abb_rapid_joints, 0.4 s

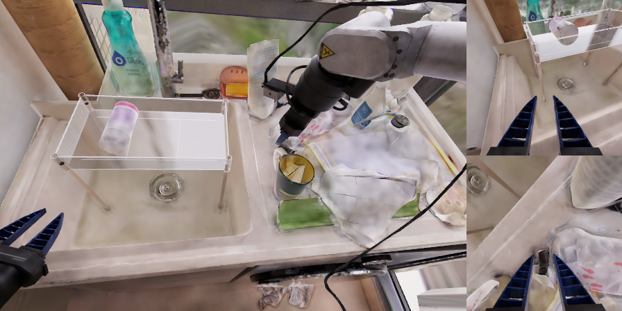R joints -89 -60 92 -78 79 -61 80, 466 -219 40, 10 10 -99, 72 -69 0, 35. L joints 54 49 1 -139 4 6 63, 269 279 64, 86 -26 -44, -29 -96 -2, 29. Camera 115 7 507, 53 -15 -83, -10 -99 12
T_ROB_R: MoveAbsJ [-89.3,-59.6,91.9,-78.2,78.8,-61.4,80.0], vmax, fine, tool0;
T_ROB_R: g_MoveTo 34.6;
T_ROB_L: MoveAbsJ [54.0,48.9,1.1,-139.0,3.5,5.6,62.5], vmax, fine, tool0;
T_ROB_L: g_MoveTo 29.2;

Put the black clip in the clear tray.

T_ROB_R: MoveAbsJ [-88.5,-58.3,92.4,-77.4,79.5,-60.5,80.5], vmax, fine, tool0;
T_ROB_R: g_MoveTo 34.0;
T_ROB_L: g_MoveTo 29.9;
